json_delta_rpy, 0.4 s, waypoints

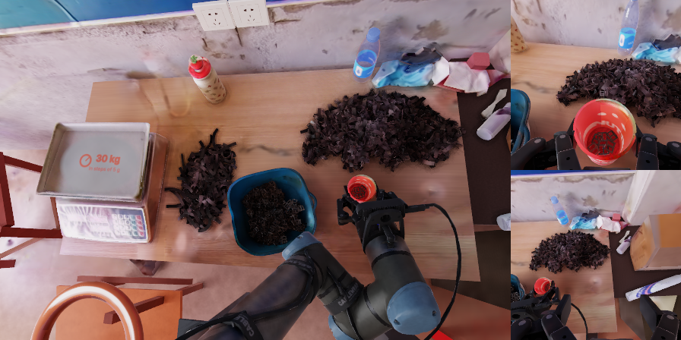R 379 -339 429, 48 -2 -88, -4 -100 0, 87. L 431 -120 117, 77 13 -62, 16 -99 -1, 61. Camera 293 -4 851, 24 18 -95, 4 -98 -18

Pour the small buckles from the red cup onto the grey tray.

{"left": {"position": {"x": 5.4, "y": 100.4, "z": 50.0}, "rotation": {"roll": 4.0, "pitch": 5.8, "yaw": -19.6}, "grip": 0.23}}
